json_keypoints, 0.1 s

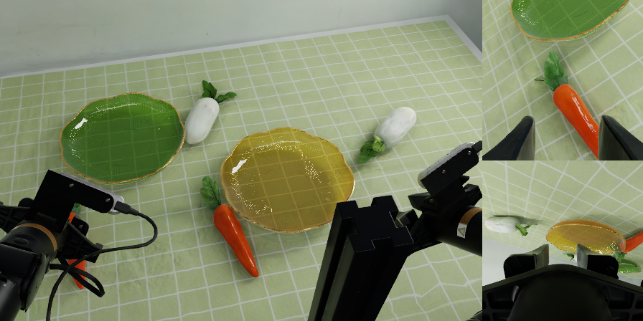R 193 -241 142, 74 18 -65, -38 91 -18, 37. L 259 258 179, 75 -5 -66, -40 -83 -40, 36. Camera -178 91 757, 64 -14 -76, -21 -98 0
{"right": {"points": [104.5, -262.3, 219.5, 204.2, -266.3, 146.9, 182.6, -214.7, 136.7]}, "left": {"points": [168.7, 263.5, 257.7, 247.6, 234.7, 167.5, 270.1, 281.1, 189.9]}}

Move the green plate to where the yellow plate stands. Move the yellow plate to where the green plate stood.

{"right": {"points": [118.6, -249.1, 223.6, 214.0, -253.2, 145.6, 188.5, -204.7, 132.2]}, "left": {"points": [204.3, 245.8, 260.5, 277.8, 219.9, 165.0, 304.4, 262.3, 190.5]}}
